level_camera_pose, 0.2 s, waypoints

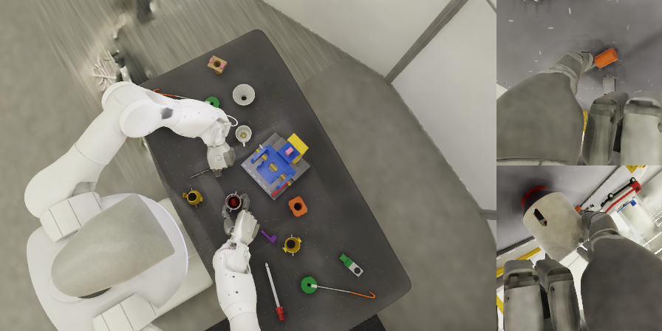R -58 1264 62, -34 70 63, -88 0 -48, 53, tips -53 -66 198, -51 -130 198, -23 -77 97, -4 -81 91, 15 -88 82. L -119 1296 212, 3 100 1, 40 0 -92, 28, tips -44 79 197, -42 115 196, -21 75 100, -1 76 94, 18 83 84. Camera 1322, 0 99 16, 100 0 0
R486816265466570563412500452053t500500500i500500500m500500500r500500500l500500500 L470824303503600501540500408028t500500500i500500500m500500500r500500500l500500500

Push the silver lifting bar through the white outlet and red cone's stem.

R485816265466570563412500452010 L470825303503600502539501408031
